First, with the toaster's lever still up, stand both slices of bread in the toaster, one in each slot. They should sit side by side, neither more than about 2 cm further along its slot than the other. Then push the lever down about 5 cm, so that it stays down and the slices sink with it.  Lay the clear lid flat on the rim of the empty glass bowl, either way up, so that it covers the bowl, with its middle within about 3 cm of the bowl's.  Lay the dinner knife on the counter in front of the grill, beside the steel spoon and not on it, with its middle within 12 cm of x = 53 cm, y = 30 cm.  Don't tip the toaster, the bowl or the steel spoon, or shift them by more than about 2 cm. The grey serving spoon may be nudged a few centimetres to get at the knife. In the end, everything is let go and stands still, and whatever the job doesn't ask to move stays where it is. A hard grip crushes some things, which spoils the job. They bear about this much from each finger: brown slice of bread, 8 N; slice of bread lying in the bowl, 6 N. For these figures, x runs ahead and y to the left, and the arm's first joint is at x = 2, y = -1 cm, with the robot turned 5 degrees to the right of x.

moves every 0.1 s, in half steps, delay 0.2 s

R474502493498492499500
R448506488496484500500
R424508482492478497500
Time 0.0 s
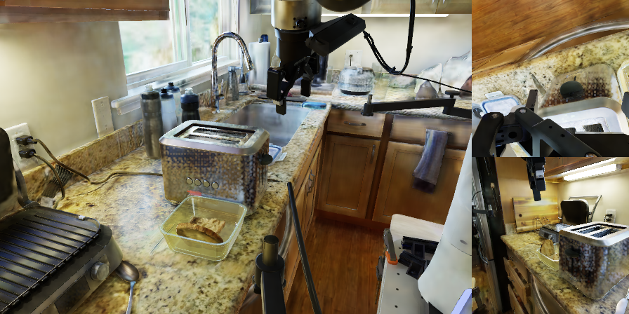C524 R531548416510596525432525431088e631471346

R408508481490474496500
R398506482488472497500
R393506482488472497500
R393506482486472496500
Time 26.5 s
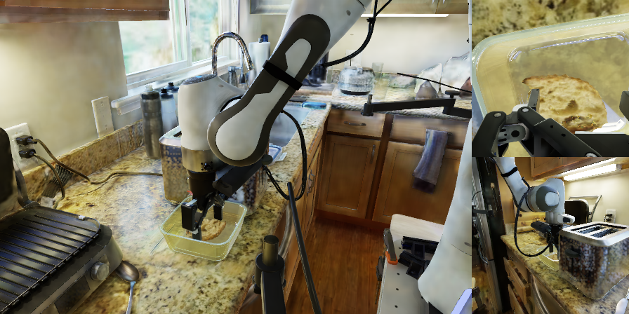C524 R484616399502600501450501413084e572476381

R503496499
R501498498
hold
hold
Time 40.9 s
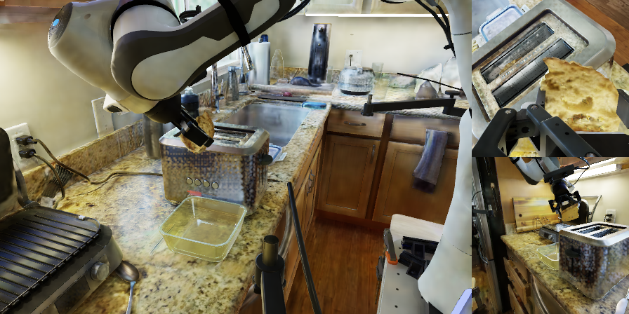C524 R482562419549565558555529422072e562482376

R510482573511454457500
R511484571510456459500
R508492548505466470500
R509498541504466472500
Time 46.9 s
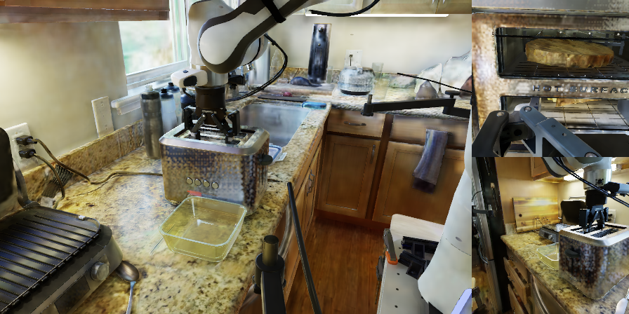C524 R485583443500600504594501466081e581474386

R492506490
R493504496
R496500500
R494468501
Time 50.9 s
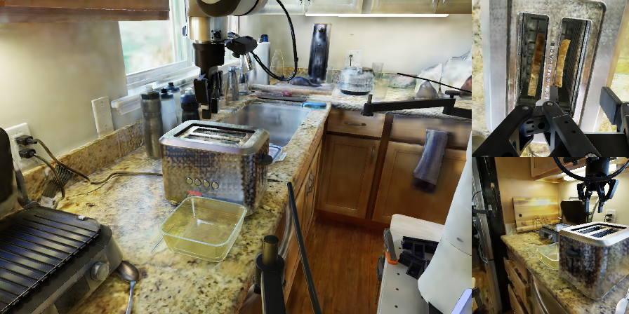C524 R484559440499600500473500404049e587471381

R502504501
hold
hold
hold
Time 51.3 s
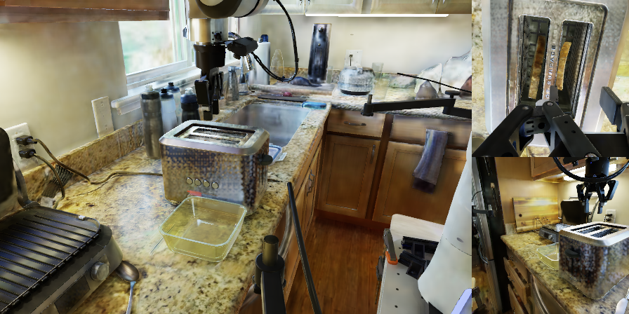C524 R485560440500600500474500404049e587471381

hold
R524502496503502507460
R550504492504504512460
R578504486505504518460
R594502479505506522463
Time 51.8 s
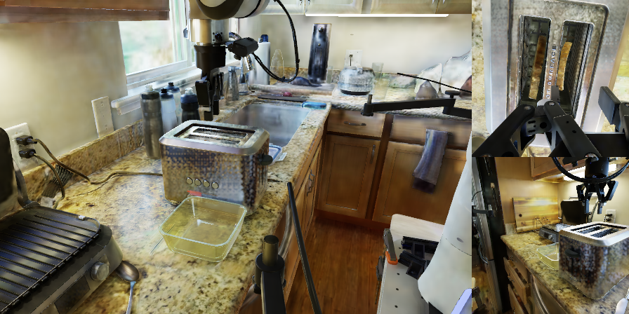C524 R486560440500600502474501404042e588470380

R602502475504504524472
R603502473504502524482
R603504473503502525492
R600504474504502527500
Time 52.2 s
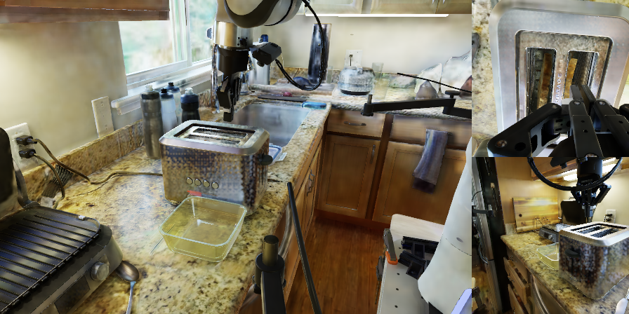C524 R497561439492599506469503405004e599467371

R599504475504502527500
R597504474505500525500
R589516476505500525500
R579526480505500525500
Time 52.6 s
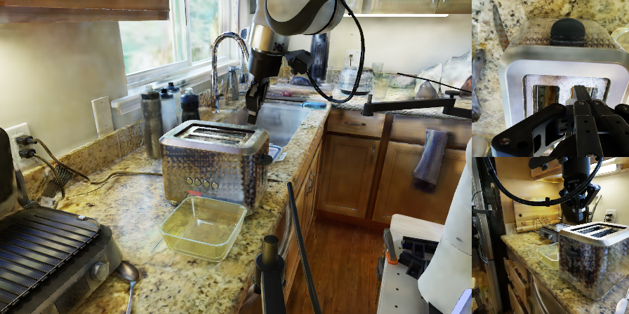C524 R511562437482598509466502406000e613466360

R552546486504500519500
R527562491504498517500
R502570497502498511500
R487576501499496509500
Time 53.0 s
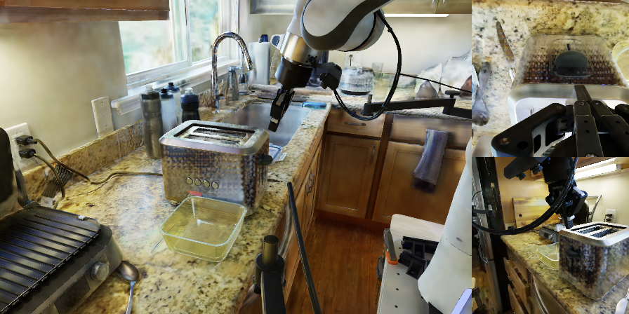C524 R523567434473595513464502407000e624468352

R481574507498496506500
R478572512497496505500
R480566513
R482562513
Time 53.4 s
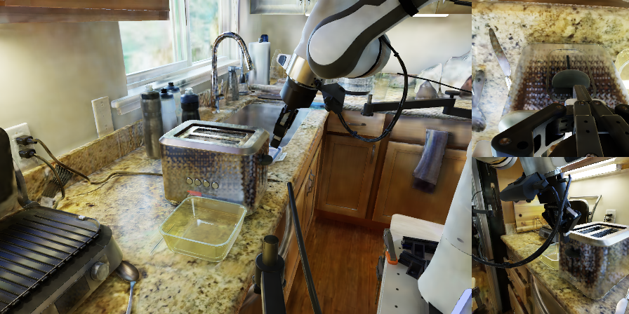C524 R523577433470594514464502407000e623468354

R485558512
R488556511
R488552511
R490548512
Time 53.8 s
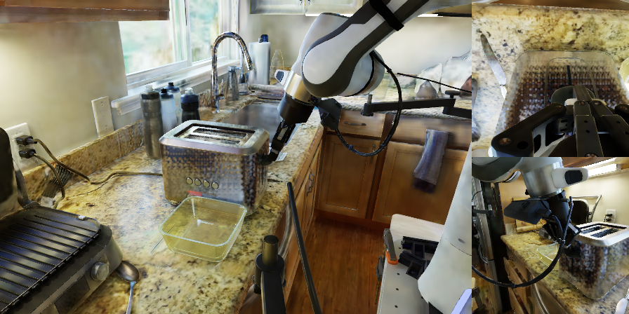C524 R523586433469594513464501407000e618466359

R490544512
R490532512
R490528512
R490526512
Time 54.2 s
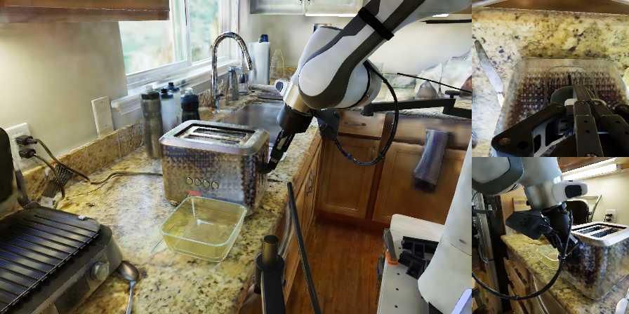C524 R522591433469594513464501407000e614466363

R491526511
R491528511
R492530512
R492526512
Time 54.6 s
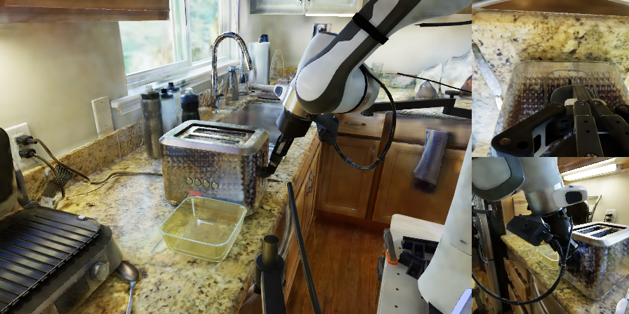C524 R522594433468594513464501407000e612466365

R492520512
R492514512
R492510512
R492510512
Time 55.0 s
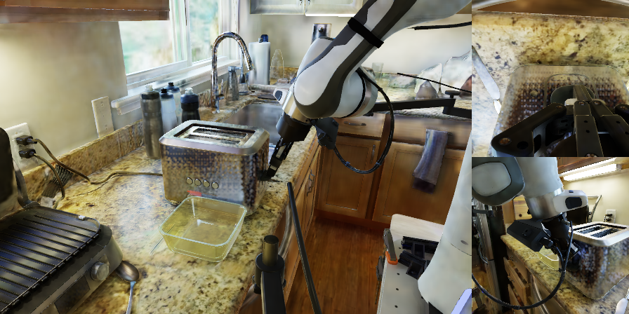C524 R522596433468594513464501407000e610466367

R492508512
R492508512
R492506512
R492502509
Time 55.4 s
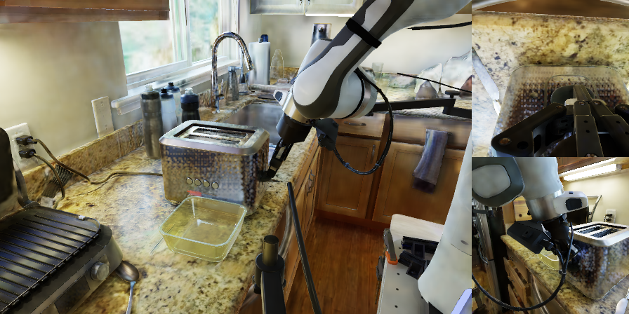C524 R522597433468594513465500406000e609466368

R494500506
R496498502
hold
hold
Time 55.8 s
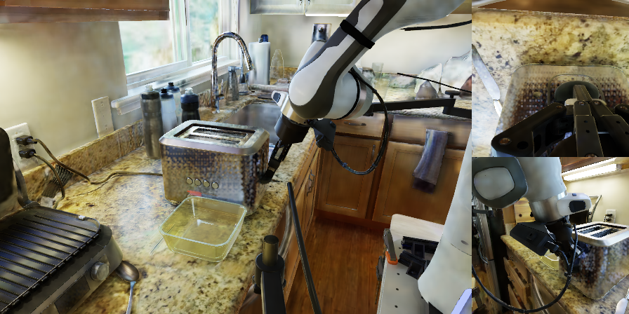C524 R521598435468594512465501406000e608466369

hold
R501498498
R501498498
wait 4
R512472500
R524448503496500500500
R540446526488498497500
R556454550480496494500
R565466570474494493500
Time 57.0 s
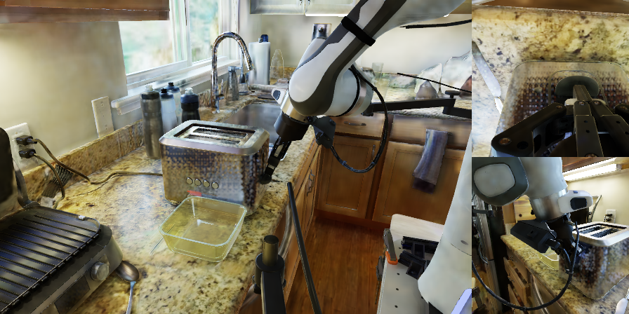C524 R521595435468594511465499406000e609466368

R567480581470492491500
R563490583470490488500
R558496584470490488500
R546508588468490487500
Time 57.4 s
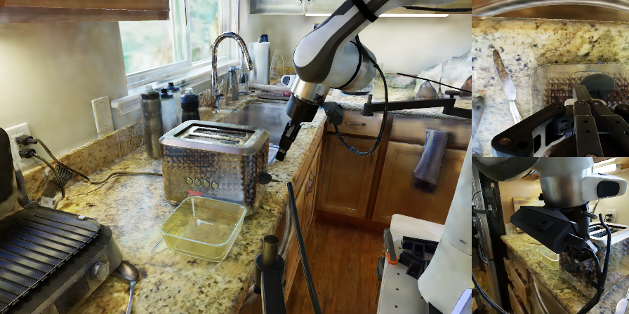C524 R530589444468595499467488406000e613466369

R535518594466490486500
R511532595464490486500
R489546595464492486500
R467558588466492486500
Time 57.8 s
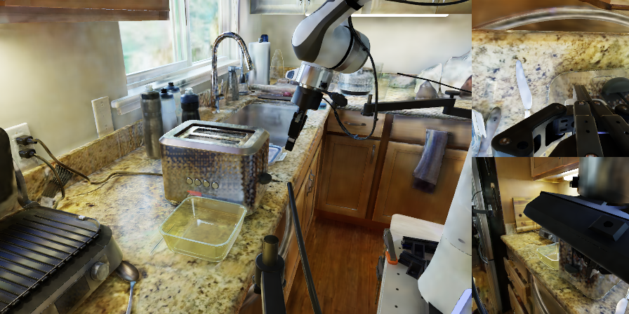C524 R537587455471594484471475408000e607467377

R453566581468492487500
R444570573470492488500
R440568571471492489500
R436562563473494490500
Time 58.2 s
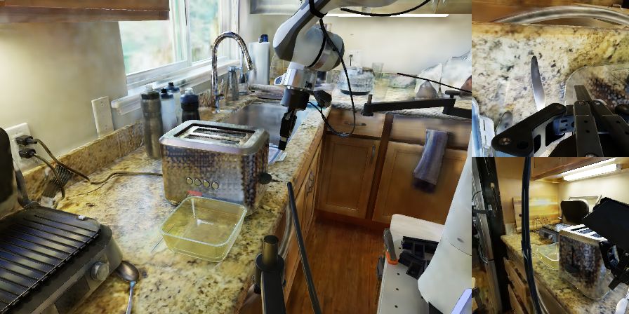C524 R533593467476592469472463411000e591473392

R430558557475494491500
R423548543478496493500
R416542534480498494500
R413532521483500494500
